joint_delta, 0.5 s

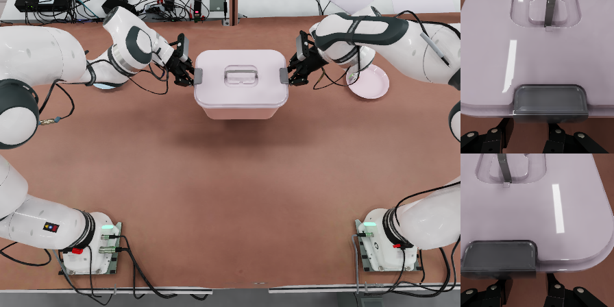R joints 20 13 4 -122 53 140 -106, 531 -186 180, 2 58 -81, 100 -1 2, 43. L joints -15 17 -14 -117 -45 141 98, 531 149 181, -2 -58 -82, -100 2 1, 44. Camera -93 18 1044, 35 0 -94, -1 -100 -1

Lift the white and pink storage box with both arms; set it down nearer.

R524384531360544536508499 L490389461359423543526499
